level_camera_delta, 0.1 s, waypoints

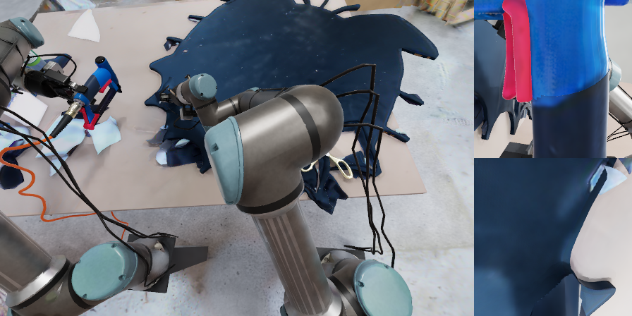R -311 672 554, -63 66 41, -78 -52 -35, 0. L -512 509 448, 96 17 -21, 19 -98 5, 48. Camera 741, -5 92 39, 100 5 0

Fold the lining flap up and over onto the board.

R507507504499495503499 L501500500500499499459
